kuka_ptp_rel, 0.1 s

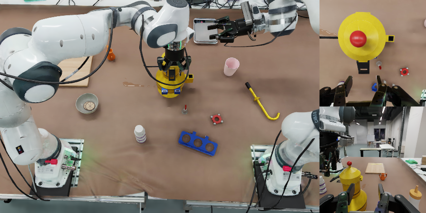R joints -29 13 40 -125 80 109 -133, 506 -185 315, -7 98 -19, 100 8 0, 51. L joints -58 16 0 -98 -8 111 -60, 311 -22 269, -10 -1 -100, 7 -100 0, 52. Camera -285 17 1158, 44 2 -90, 3 -100 -1

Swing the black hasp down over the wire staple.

R: GRIP(52.1)
L: PTP_REL {A1 -0.15, A2 0.08, A3 0.02, A4 -0.46, A5 0.21, A6 0.59, A7 -0.18}
L: GRIP(51.7)
